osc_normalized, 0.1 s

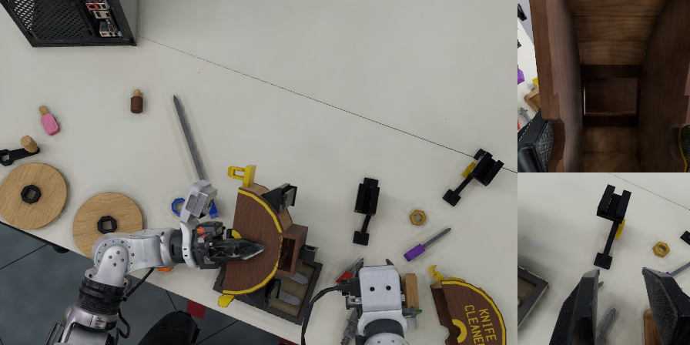R 284 -148 99, 79 26 -55, 41 -89 17, 30. L 249 13 148, 35 -90 28, -47 9 88, 62. Camera 105 -38 942, 28 11 -95, 37 -93 0

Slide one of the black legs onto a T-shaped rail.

[0.030, 0.044, -0.045, 0.074, -0.004, -0.115, 0.28, 0.000, 0.000, 0.000, 0.000, 0.000, 0.000, 0.46]
